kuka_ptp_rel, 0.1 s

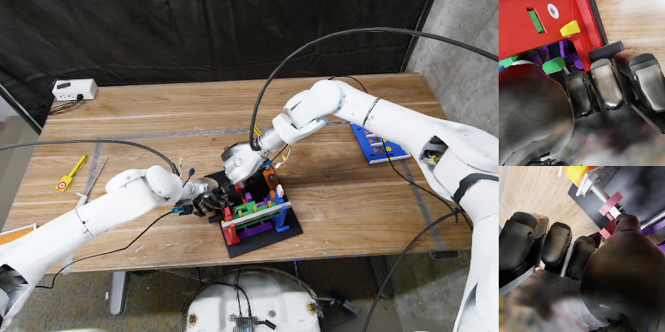R joints 15 -36 -78 -84 -74 60 -14, 483 21 117, 24 6 -97, 18 -98 -1, 35, tips -20 -143 240, -18 -187 241, 3 -143 142, 23 -147 143, 40 -148 124. L joints 20 58 59 -126 -33 57 -16, 417 40 77, -47 -63 -62, 68 20 -71, 23, tips -42 150 231, -42 181 230, -19 151 138, 1 153 133, 18 163 120. Camera 34 36 875, 55 -5 -83, -10 -100 0

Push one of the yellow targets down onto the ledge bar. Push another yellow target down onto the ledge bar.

R: GRIP(37.8)
L: PTP_REL {A1 0.05, A2 0.60, A3 -0.16, A4 -0.16, A5 -0.12, A6 -0.32, A7 -0.20}
L: GRIP(26.1)
